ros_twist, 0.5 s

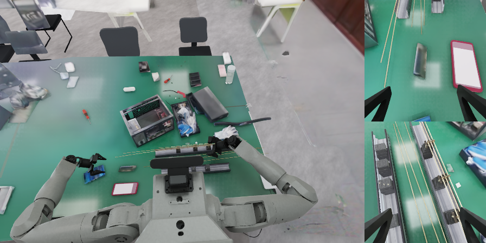R 470 -216 178, 20 68 -71, 96 -27 1, 89. L 414 508 154, 4 -77 -64, -100 -5 -1, 89. Camera -99 -12 1382, 56 -3 -83, -8 -100 -2

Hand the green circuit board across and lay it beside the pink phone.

right_twist: {linear: {x: 0.000, y: 0.000, z: 0.000}, angular: {x: 0.00, y: 0.00, z: 0.00}}
right_gripper: {position: 0.090}
left_twist: {linear: {x: -0.022, y: 0.045, z: 0.031}, angular: {x: 0.10, y: 0.01, z: 0.05}}
left_gripper: {position: 0.090}
